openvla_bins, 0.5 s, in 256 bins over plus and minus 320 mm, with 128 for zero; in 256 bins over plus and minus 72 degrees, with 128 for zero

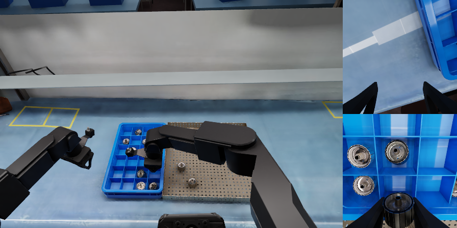R -73 216 893, -6 72 69, 2 -69 73, 35. L -347 195 849, 5 69 72, 91 26 -32, 59. Camera 843, -3 -73 -68

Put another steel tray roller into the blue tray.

127 139 138 128 128 128 0 128 128 128 128 128 128 153
